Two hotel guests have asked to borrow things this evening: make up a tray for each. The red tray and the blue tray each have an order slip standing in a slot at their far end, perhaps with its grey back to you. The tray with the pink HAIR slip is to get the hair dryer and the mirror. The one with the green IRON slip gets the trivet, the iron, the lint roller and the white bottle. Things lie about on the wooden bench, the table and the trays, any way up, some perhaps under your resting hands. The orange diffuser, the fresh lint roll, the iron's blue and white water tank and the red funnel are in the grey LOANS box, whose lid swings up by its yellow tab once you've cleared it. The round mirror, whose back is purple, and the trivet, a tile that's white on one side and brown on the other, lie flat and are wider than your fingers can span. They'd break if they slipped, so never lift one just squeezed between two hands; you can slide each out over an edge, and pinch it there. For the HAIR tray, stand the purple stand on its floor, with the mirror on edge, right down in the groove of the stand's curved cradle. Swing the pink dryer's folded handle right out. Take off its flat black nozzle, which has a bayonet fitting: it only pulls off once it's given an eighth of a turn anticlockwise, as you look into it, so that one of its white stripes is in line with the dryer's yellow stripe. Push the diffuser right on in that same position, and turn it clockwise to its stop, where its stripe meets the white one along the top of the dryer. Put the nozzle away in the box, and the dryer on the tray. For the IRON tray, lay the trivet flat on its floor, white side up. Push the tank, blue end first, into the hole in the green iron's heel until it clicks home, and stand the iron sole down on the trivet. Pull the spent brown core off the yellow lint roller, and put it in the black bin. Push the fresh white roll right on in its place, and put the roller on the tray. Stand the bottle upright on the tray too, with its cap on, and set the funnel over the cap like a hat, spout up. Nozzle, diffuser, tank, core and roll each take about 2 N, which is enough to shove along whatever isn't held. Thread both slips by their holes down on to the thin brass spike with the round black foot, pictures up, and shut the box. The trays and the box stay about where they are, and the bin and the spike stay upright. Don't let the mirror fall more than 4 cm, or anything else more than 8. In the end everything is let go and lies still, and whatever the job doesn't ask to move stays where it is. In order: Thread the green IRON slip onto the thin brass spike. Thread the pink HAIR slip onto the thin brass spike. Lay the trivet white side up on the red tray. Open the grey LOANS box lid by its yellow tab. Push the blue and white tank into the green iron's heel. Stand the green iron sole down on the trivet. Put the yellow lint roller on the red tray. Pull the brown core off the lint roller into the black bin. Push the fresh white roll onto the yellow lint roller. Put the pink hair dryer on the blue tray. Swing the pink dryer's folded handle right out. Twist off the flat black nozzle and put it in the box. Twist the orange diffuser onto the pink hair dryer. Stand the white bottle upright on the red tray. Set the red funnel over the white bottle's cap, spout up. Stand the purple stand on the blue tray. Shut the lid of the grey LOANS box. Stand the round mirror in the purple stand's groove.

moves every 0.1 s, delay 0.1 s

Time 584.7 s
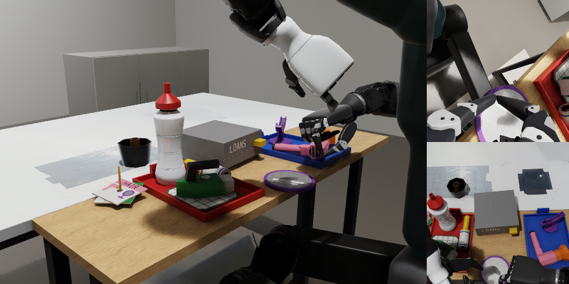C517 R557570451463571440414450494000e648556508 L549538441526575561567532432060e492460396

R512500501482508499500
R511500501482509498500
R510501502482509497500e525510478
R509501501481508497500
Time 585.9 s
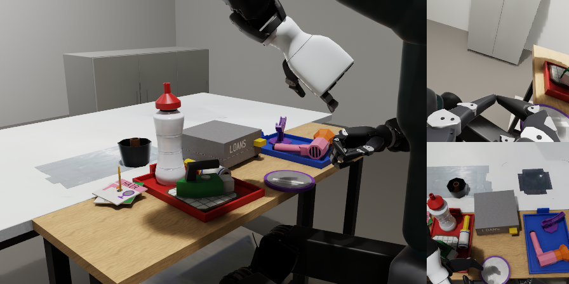C517 R568569448447520417415481550000e672563487 L549538441526575561567532432060e492460396

R503504502483509493500
R503505502483508492500
R502505503483508493500
R502505503483508493500
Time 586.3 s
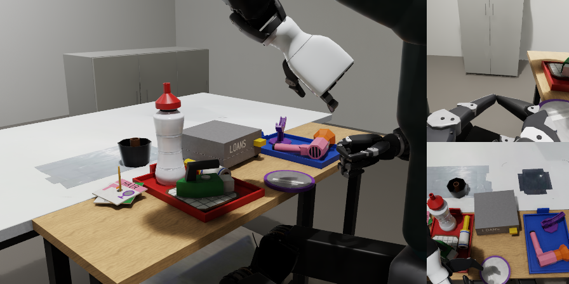C517 R569569448441505420420503560000e676564480 L549538441526575561567532432060e492460396

R501506503483508491500
R501506503484508491500
R501504503484508492500
R501503503484507492500
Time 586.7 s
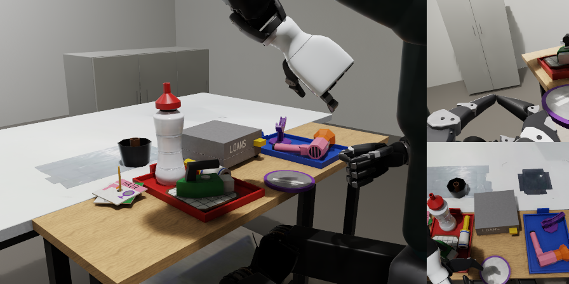C517 R570572448433494426427527563000e679565474 L549538441526575561567532432061e492460396

R500504503484507491500
R499505504484507491500
R499505503484507492500
R499505503484507492500
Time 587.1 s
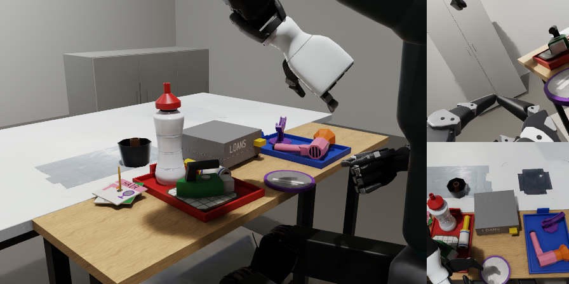C517 R570573448426486435438551559000e681565469 L549538441526575561567532432061e492460396

R498505503484506491500e501499499
R498505503485506491500e500499506
R498505503486505491500
R497505505486505491500
